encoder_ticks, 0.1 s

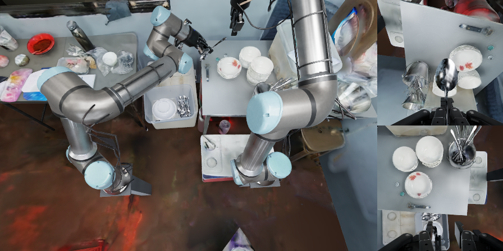R joints 95 -76 53 -67 -90 -85, 550 -222 468, -1 0 -100, -100 0 1, 39. L joints 46 -67 80 -143 -119 28, 559 -133 343, 5 -73 -68, 99 12 -5, 5. Camera -142 7 1076, 38 -1 -92, -6 -100 -1
3126,1184,2648,1290,1022,1080,39,2572,1291,2964,427,689,2361,5

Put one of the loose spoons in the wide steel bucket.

3126,1184,2648,1290,1022,1080,40,2566,1307,2892,472,646,2430,0
